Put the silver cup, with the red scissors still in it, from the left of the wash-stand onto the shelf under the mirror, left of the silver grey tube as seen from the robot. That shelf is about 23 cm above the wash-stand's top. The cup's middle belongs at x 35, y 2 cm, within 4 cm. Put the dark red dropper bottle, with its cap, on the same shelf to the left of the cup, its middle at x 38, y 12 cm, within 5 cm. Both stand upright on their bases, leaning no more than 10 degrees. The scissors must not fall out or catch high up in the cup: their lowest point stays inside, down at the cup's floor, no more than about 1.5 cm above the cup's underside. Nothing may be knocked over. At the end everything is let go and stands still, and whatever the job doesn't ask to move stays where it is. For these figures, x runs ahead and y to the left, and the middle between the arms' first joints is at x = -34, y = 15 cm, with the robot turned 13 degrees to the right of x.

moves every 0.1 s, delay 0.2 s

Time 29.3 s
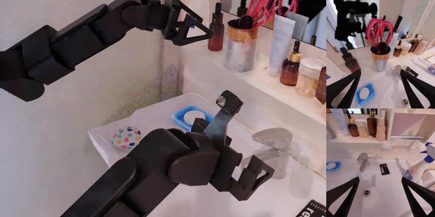C532 R538601377578539548553498415099e451624308 L526575462595528514515500401091e413598465

hold
hold
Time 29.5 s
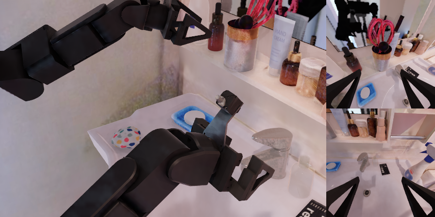C532 R538601377578539548553498415099e451624308 L526575462595528515516500401091e412598466

hold
hold
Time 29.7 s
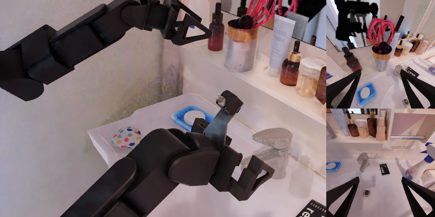C532 R538601377578539548553498415099e451624308 L526575463595528515516500401091e412598466

hold
hold
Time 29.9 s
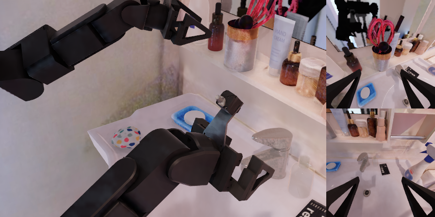C532 R538601377578539548553498415099e451624308 L526575463595528515516500401091e412598466

hold
hold
